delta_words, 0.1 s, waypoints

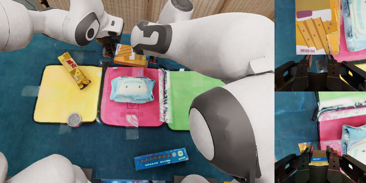R 68 759 438, -20 98 3, -17 -1 -99, 30. L -104 760 465, 19 98 -4, -17 -1 -99, 30. Camera 869, 1 94 34, 100 -1 0

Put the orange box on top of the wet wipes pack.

R left 7 up 3 near 50 tipleft 1 close 1 L right 8 up 4 near 51 tipright 1 close 1
